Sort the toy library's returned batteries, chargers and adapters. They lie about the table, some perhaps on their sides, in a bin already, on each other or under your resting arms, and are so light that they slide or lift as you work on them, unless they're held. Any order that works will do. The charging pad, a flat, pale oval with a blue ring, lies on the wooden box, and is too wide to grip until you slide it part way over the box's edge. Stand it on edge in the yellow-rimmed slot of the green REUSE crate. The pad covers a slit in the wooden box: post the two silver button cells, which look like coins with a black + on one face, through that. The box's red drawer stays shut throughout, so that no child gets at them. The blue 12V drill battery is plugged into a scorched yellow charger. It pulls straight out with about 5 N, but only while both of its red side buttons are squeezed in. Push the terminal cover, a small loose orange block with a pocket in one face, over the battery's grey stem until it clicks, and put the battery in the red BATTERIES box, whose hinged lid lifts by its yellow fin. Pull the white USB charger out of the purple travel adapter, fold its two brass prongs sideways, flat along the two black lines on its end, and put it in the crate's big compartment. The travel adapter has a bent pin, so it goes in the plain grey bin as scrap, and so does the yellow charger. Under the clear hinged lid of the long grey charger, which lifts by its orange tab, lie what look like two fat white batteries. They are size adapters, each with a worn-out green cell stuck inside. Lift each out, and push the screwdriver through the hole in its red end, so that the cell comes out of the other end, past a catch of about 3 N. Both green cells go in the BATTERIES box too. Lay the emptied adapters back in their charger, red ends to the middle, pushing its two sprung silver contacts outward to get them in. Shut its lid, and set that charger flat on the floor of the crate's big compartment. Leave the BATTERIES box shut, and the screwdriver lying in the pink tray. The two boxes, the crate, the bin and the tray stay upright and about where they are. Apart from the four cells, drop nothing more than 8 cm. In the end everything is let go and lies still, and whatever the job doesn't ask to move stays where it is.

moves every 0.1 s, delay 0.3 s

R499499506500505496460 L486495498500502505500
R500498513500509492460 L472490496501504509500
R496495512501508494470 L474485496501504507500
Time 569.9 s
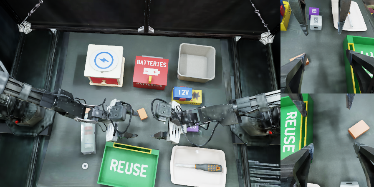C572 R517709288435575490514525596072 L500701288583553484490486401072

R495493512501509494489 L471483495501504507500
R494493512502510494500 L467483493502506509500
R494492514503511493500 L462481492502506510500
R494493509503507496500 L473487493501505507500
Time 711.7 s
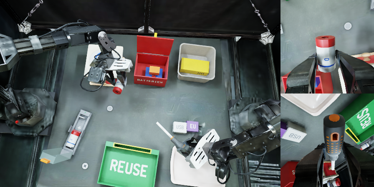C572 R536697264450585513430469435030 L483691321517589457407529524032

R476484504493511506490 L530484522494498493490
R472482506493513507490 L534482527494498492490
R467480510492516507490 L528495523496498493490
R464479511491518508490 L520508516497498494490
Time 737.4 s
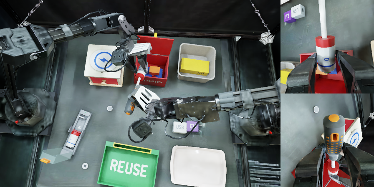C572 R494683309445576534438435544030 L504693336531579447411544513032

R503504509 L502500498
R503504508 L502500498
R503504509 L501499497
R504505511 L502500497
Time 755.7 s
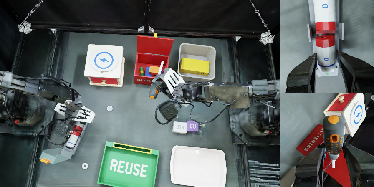C572 R515679322445575537442434548029 L441722290489598482406496535032

L494509500500500504490
L494508500500500504490
L493508501500500504490
L494508501501500504490
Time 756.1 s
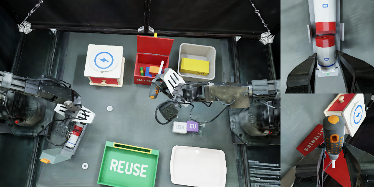C572 R515679322445575537442434548029 L441722290489598483407496535032

L494508501501500504490
L494508501500500504490
L495508501500500504490
L494508501500500504490
L494508501500500504490
L494508501500500504490
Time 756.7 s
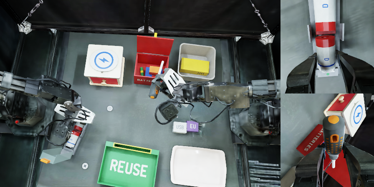C572 R515679322445575537442434548029 L441723290489598483407496535032

L494508501500500504490
L494508501501500504490
L494508501501501504490
L494508501500500504490
L495508501500500504490
L494508501500500504490
L494508501500500504490
L494508501500500504490
L494508501500500504490
L494508501500500504490
L495507501500500503490
L495507501500500503514
L495507501500500503513
L495506501500500503509
L496506501
L495506501
L495505501
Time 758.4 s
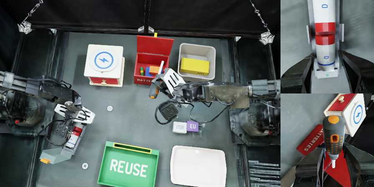C572 R515679322445575537442434548029 L441723290488598483407495535043

L496505501
L495505501
L495505501
L495505501
L496492500501498503500
L495479498501496503500
L496473494502490503500
L499474490502485502500
L499480487503483502500
L499485487503482502500
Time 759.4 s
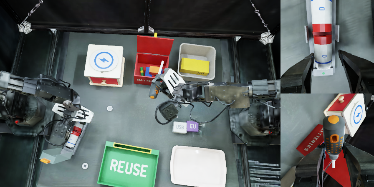C572 R515679322445575537442434548029 L439721290486597483406492532044

L500489487503483501500
L500492487503482501500
L500494488503483501500
L500495488502484502500
